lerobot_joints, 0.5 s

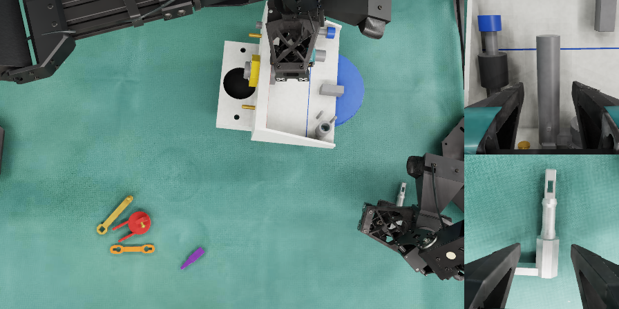R joints 35 0 50 -11 56 145, -90 -290 24, 29 -15 -95, -24 -97 8, 36. L joints 17 41 -42 -5 77 21, 152 -101 139, -2 -26 -97, -100 7 0, 39. Camera -143 22 801, 20 -4 -98, 2 -100 4
{"right_j1.pos": 35.3, "right_j2.pos": 0.3, "right_j3.pos": 49.8, "right_j4.pos": -10.7, "right_j5.pos": 56.2, "right_j6.pos": 145.3, "right_grip.pos": 52, "left_j1.pos": 16.6, "left_j2.pos": 40.6, "left_j3.pos": -42.0, "left_j4.pos": -5.4, "left_j5.pos": 77.1, "left_j6.pos": 21.4, "left_grip.pos": 56}

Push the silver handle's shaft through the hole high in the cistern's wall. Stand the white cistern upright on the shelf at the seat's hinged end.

{"right_j1.pos": 35.4, "right_j2.pos": 1.2, "right_j3.pos": 50.0, "right_j4.pos": -10.8, "right_j5.pos": 55.1, "right_j6.pos": 145.9, "right_grip.pos": 52, "left_j1.pos": 16.6, "left_j2.pos": 41.0, "left_j3.pos": -41.8, "left_j4.pos": -5.4, "left_j5.pos": 76.5, "left_j6.pos": 21.4, "left_grip.pos": 54}
